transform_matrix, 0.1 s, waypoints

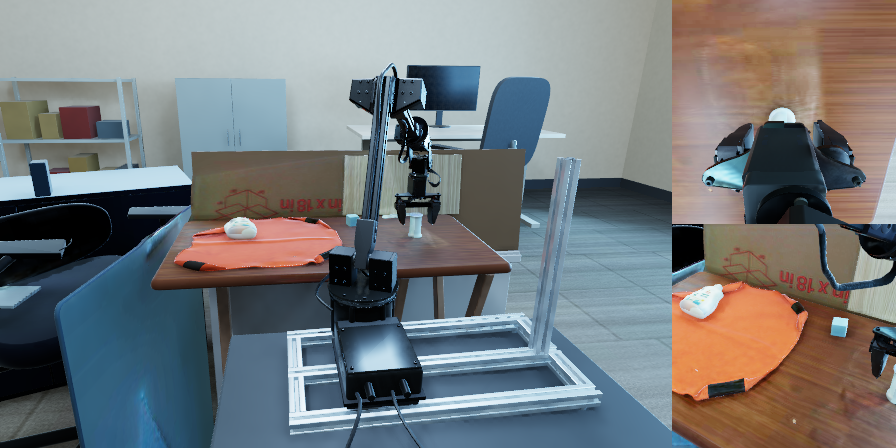R 324 -174 39, 0 0 -100, 0 -100 0, 56. Camera -575 108 316, 95 -11 -30, -12 -99 1
matrix: 1.000 0.000 0.003 0.324 0.000 -1.000 -0.002 -0.174 0.003 0.002 -1.000 0.039; gripper: 0.056

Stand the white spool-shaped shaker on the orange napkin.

matrix: 1.000 -0.002 0.005 0.325 -0.002 -1.000 0.007 -0.174 0.005 -0.007 -1.000 0.038; gripper: 0.052
